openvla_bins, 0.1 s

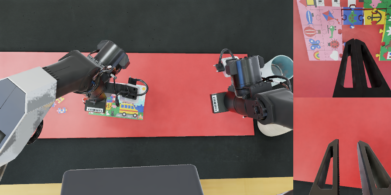R 200 2 804, -13 -6 99, 98 -18 11, 20. L -119 -3 819, 1 17 98, -12 98 -17, 1. Camera 852, 8 -19 -98

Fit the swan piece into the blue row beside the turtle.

128 128 128 128 128 128 53 107 131 126 127 125 127 3
